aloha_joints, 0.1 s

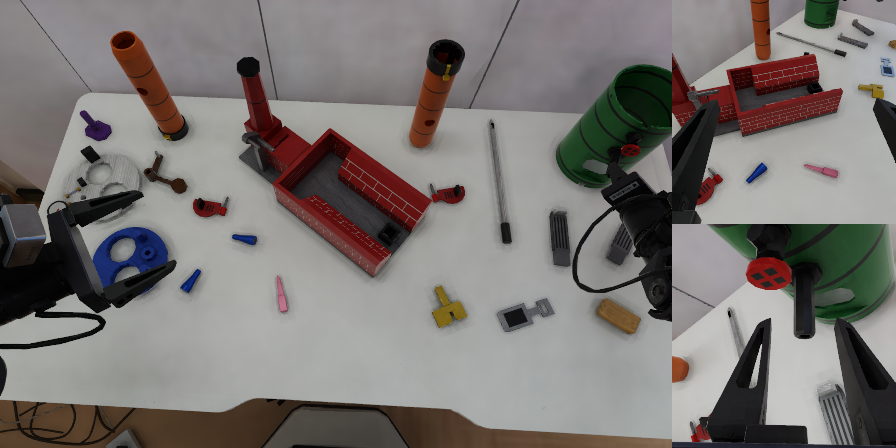R joints -12 128 -45 -57 4 32, 493 -423 137, 90 -12 -43, -35 -79 -50, 41. L joints 10 96 -23 -55 -65 14, 320 232 275, 55 -82 -14, -83 -56 1, 98. Camera 146 11 729, 39 1 -92, 4 -100 0
[0.172, 1.677, -0.405, -0.965, -1.127, 0.252, 1.00, -0.205, 2.237, -0.783, -0.990, 0.077, 0.562, 0.42]

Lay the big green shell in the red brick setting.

[0.167, 1.674, -0.408, -0.961, -1.123, 0.257, 1.00, -0.202, 2.242, -0.785, -0.984, 0.076, 0.567, 0.41]
